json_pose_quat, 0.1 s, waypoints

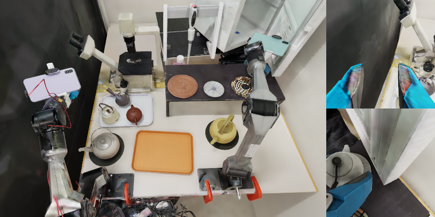R 499 -511 206, 44 -55 -71, -68 -72 15, 97. L 317 392 312, 82 29 -49, 31 -95 -3, 56. Camera -182 11 905, 54 -2 -84, -5 -100 -1
{"right": {"position": [0.499, -0.511, 0.206], "rotation": [0.202, 0.869, -0.315, 0.323], "gripper": 0.097}, "left": {"position": [0.317, 0.392, 0.312], "rotation": [0.091, -0.855, -0.132, -0.494], "gripper": 0.056}}

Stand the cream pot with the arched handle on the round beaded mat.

{"right": {"position": [0.485, -0.489, 0.227], "rotation": [0.199, 0.875, -0.309, 0.315], "gripper": 0.093}, "left": {"rotation": [0.087, -0.858, -0.128, -0.489]}}
